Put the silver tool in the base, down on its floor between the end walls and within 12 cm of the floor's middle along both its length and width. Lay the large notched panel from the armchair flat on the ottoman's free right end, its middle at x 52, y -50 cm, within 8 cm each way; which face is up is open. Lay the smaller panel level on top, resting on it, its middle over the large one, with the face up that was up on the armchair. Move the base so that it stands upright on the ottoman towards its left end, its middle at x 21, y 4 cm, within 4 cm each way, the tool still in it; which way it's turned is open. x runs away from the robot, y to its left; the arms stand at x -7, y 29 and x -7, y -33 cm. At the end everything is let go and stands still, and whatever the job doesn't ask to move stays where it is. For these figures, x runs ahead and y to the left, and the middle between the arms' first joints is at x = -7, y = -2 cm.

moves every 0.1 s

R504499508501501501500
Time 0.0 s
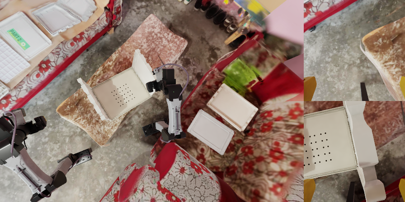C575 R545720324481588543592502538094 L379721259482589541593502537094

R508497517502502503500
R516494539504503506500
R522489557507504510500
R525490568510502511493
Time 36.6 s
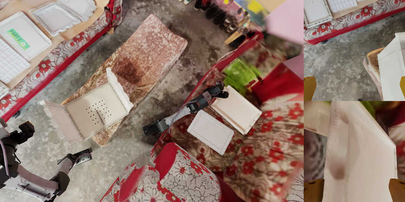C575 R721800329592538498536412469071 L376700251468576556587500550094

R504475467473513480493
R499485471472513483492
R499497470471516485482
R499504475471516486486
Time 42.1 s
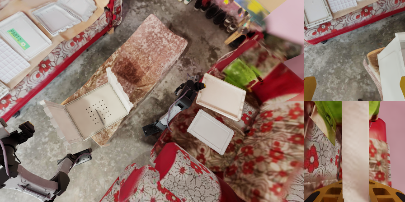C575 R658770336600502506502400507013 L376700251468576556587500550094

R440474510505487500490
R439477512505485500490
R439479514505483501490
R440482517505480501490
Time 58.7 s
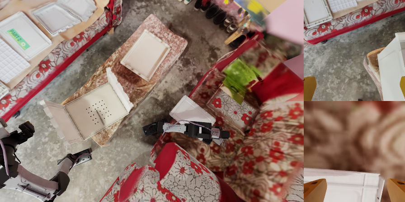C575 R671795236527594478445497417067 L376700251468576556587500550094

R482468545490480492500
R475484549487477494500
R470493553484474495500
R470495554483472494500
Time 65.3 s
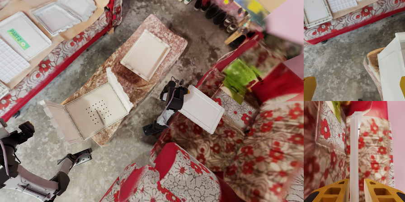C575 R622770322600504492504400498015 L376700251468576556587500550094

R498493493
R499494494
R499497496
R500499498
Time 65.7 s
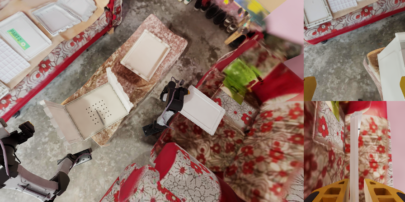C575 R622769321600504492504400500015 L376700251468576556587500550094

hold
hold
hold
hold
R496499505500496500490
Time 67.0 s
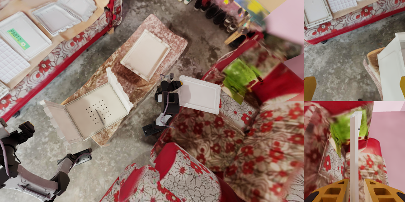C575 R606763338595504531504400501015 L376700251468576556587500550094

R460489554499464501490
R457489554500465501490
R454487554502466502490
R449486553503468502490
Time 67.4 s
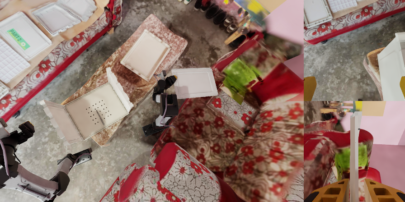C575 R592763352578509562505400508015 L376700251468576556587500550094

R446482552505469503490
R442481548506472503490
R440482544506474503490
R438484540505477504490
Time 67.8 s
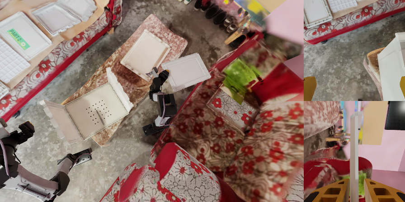C575 R575762363558511581504401510015 L376700251468576556587500550094

R436488537504479504490
R434492533504481505490
R434496532503482505490
R434501531501482505490
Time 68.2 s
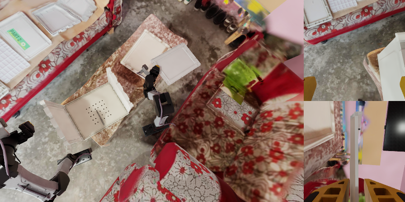C575 R554761370541512590504401512015 L376700251468576556587500550094

R434501530501483506490
R433499530502483506490
R431498530503483507490
R432499529502484507490
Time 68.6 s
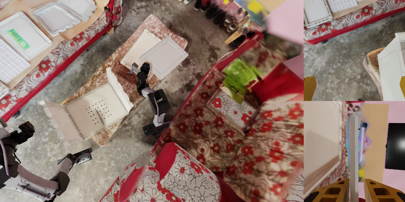C575 R534763376525515596504401514015 L376700251468576556587500550094

R433500528501484507490
R440501525502485507490
R446502523502487507490
R459507520502490506490
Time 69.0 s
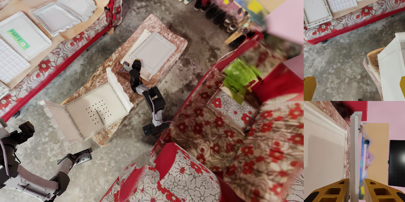C575 R517766381511517598504402517015 L376700251468576556587500550094

R468509517501492505490
R479512514501495505490
R486511512502497505490
R489511511503498506490
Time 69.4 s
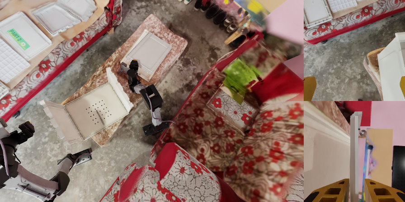C575 R513772382508520598504402519015 L376700251468576556587500550094

R490511510503498506490
R490507510502498506514
R490505510500498507500
R490503510498498507514
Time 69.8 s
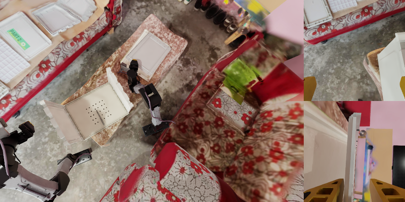C575 R513773383508519598504402518027 L376700251468576556587500550094

R491503509497498508500
R492500509498498509507
R491496509500498510506
R492492510501498510500
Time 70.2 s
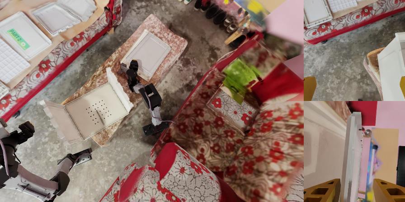C575 R513777383508525597504403524035 L376700251468576556587500550094

R492490510502498510500
R491489510503498509500
R492491508503498508500
R495496504501499505500
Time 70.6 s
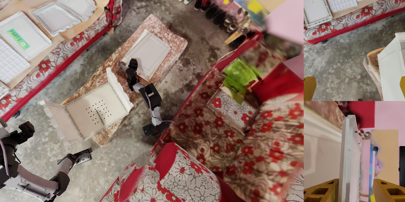C575 R511774384505523597510403522035 L376700251468576556587500550094

R498500502
hold
hold
hold
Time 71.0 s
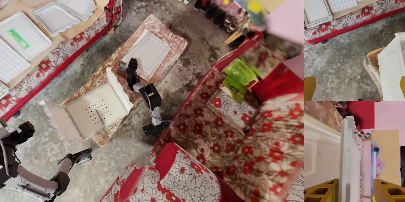C575 R510774385504523597512403522035 L376700251468576556587500550094

R501502500
R501502500
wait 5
R501502500498500500500
R501501501497500501500
R502500502493500505515
R502496503491500508515
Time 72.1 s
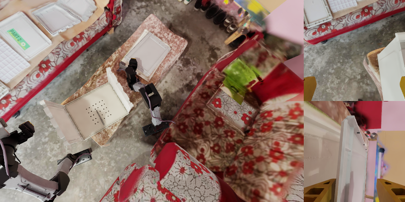C575 R510777385504529595511405529043 L376700251468576556587500550094

R503490504490501512516
R502481506491502515509
R501482507490502517509
R500488506489502518505
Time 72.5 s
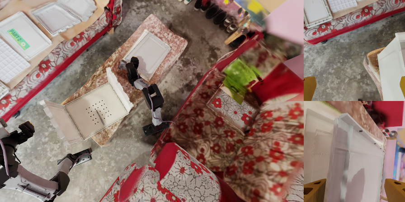C575 R511780385502547588518413546061 L376700251468576556587500550094

R500491506487501519506
R499492506486501520500
R498493504487501519500
R495495502487501518500
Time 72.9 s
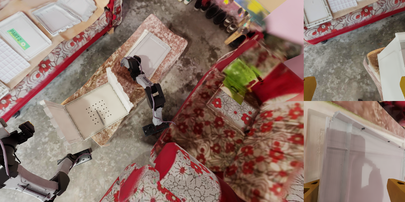C575 R512783386495566575532430563066 L376700251468576556587500550094

R491494496490501515500
R488495491493501512500
R486497485494501509500
R485495482495500508500
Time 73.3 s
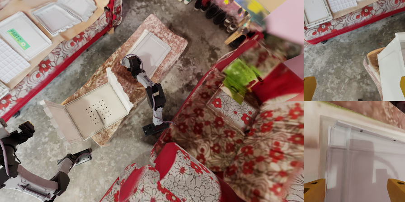C575 R511784384490572568540440569067 L376700251468576556587500550094

R484492480496500507500
R481493477495499507500
R483489475494499506500
R486485475493500505500
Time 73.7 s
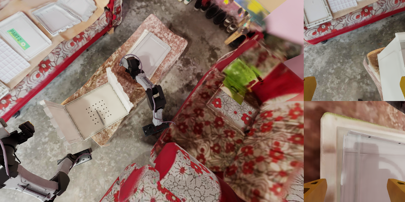C575 R507782379487574565543445571067 L376700251468576556587500550094

R489467480495500505500
R489449487497500505500
R488436493499499506500
R487433495501499507500
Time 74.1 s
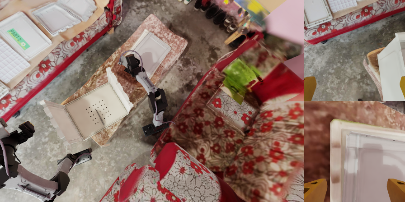C575 R506771374487580559545452575067 L376700251468576556587500550094

R489450494501499506500
R490467493500499504500
R493486492498498502500
R494494493
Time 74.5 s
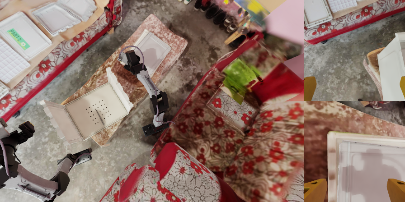C575 R505757374483578560547453575067 L376700251468576556587500550094

R494497493
R495498494
R495498494
R495498494
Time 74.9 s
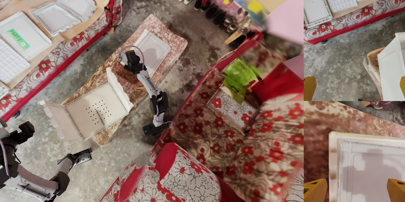C575 R504758374483579559547454575067 L376700251468576556587500550094

R496498495
R497498497
R499497498
R500498498
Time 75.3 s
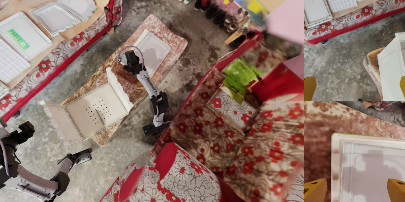C575 R503757373482579559546454576067 L376700251468576556587500550094

hold
hold
R501502500
R501503500
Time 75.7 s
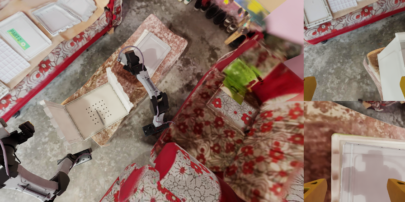C575 R503756373481579559546454576067 L376700251468576556587500550094

R501503500
R501503500
R501503500
R501503500
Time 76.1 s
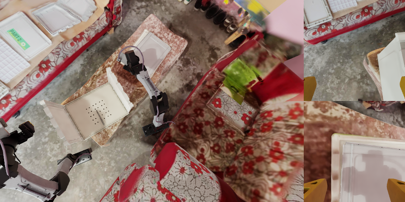C575 R503756373481579559546454576067 L376700251468576556587500550094

R501503500
R501502500
R501502500
R501502500
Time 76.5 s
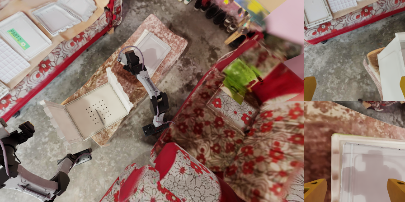C575 R503756373481579559546454576067 L376700251468576556587500550094

R501502500
R501502500
R501502500
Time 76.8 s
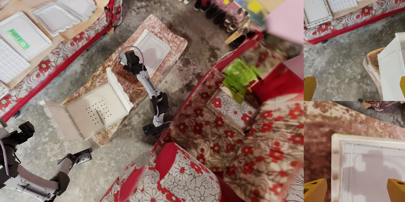C575 R503756373481579559546454576067 L376700251468576556587500550094

R501502500
R500502500
R500502500
done
